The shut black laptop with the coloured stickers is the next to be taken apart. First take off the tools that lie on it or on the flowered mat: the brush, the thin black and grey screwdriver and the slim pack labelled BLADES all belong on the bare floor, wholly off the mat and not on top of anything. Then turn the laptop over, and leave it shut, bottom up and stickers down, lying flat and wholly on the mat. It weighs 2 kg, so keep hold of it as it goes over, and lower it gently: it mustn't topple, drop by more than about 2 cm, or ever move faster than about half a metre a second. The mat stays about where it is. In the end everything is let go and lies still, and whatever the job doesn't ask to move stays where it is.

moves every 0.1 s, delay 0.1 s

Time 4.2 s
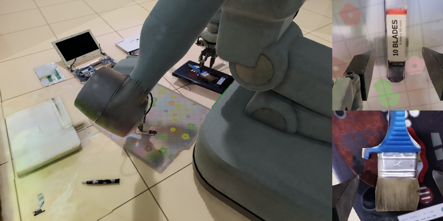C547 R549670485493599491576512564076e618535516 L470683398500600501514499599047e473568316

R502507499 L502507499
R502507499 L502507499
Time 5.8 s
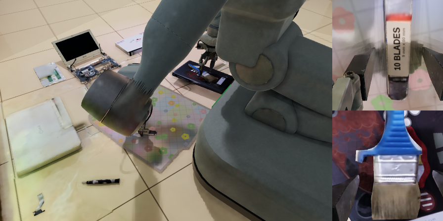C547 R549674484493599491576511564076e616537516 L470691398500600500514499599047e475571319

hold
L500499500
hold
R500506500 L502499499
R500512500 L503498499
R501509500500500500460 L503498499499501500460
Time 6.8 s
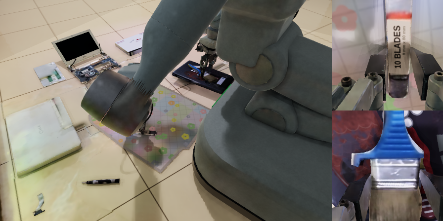C547 R549677484493599490575512565050e615539516 L470690398500600500515500599022e475571319

R500499501500500500460 L501500501500500500478
hold
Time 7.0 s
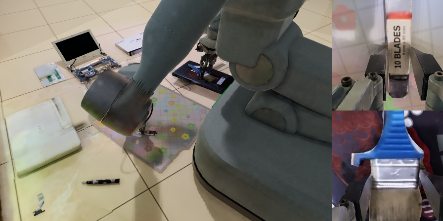C547 R549677484493599490575512565050e615538516 L470690398500600500515500599022e475571319

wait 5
R500485500 L500490500
R500470500 L500481500
R497469521501499500490 L493472496501501500490
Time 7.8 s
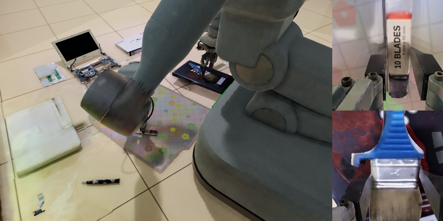C547 R550673485493599490576511564050e617536516 L471688398501600499515501599022e474570318

R496475540502498499490 L487468493501502501490
R497488562504498499490 L474478481500506501490
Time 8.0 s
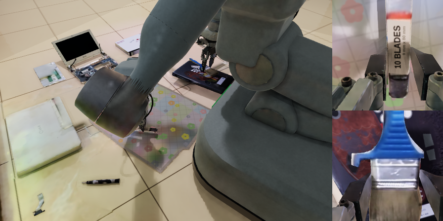C547 R550667489494599490575511566050e619532517 L470683396501600499516500599022e473567315

R498499570504497498490 L468491474501511500490
R501503574505498498490 L460499465500511501490
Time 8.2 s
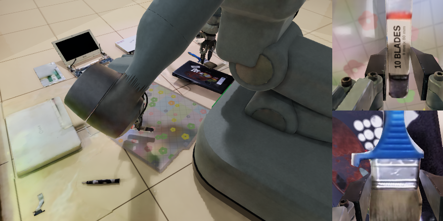C547 R549665501495600492573509568050e620529517 L466679392501600500523500597022e471563312

R499503575505498498490 L460501463499510501490e497480482
R500505573504497498490 L461502463499510500490e497481485
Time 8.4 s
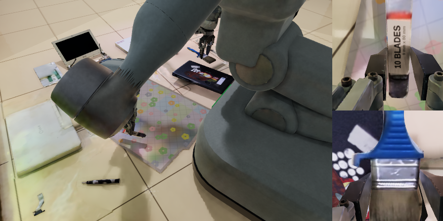C547 R550666515497600495571506570050e619529518 L458679386501600500531499595022e470558308

R499506573505498498490 L461502463500510500490
R501517557504499498490 L463504465499509501490
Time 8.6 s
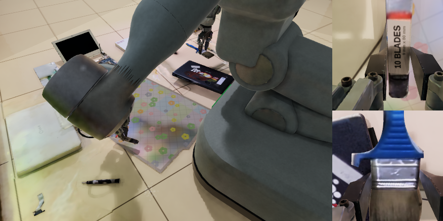C547 R550667529499600497569503572050e616530518 L451679379501600501539499592022e469554305

R500527540 L468507469499509501490
R503537519 L479515480500505500490
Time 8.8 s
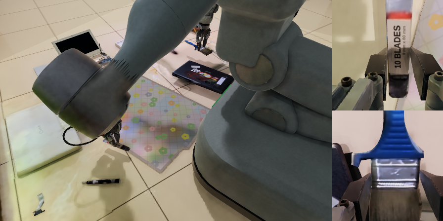C547 R549670539499600499568501573050e612532519 L444681373501600500546499589022e468551303

R507542509 L486522485e493500509
R506540502 L494520493e491501511
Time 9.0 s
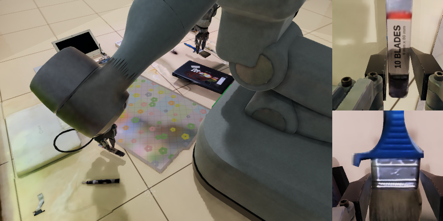C547 R549678542499600499569501573050e608536519 L441684369501600501548499588022e467551304

R505535502e475516498 L495515495
R504525503e479509500 L496510498
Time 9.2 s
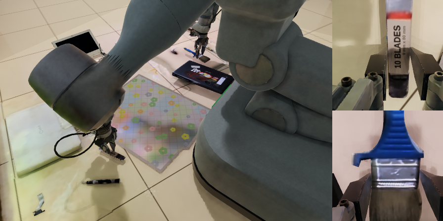C547 R549685542499600499569501573050e603540518 L440688368501600500548499588022e466551306

R504516504 L498509498
R501507504 L498505498
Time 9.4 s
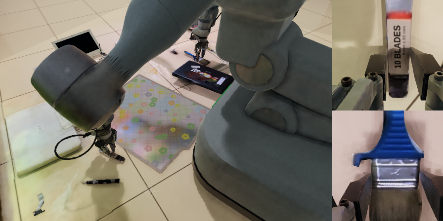C547 R550690542500600499569501573050e600542518 L440690368501600500548499588022e466552307

R501503501 L499502498e495496503
R501502500 Le495496503
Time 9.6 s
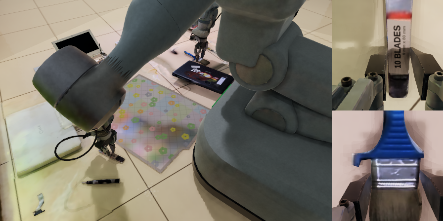C547 R550691543500600499569501572050e599543518 L440691368501600500548499588022e466553308

R501502500 L497499498
R501502499 L497499498
